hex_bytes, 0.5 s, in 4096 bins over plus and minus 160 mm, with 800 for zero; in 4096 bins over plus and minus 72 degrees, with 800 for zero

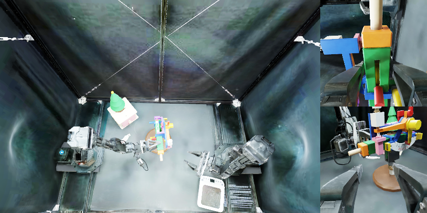R 179 1062 197, -91 -9 41, 40 9 91, 48. L 18 1083 273, 100 0 10, 0 100 -2, 36. Camera 1256, 2 90 44, 100 -2 0

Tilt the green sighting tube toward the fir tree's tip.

8008008008008008003C385E8438B27F46C9887FFF
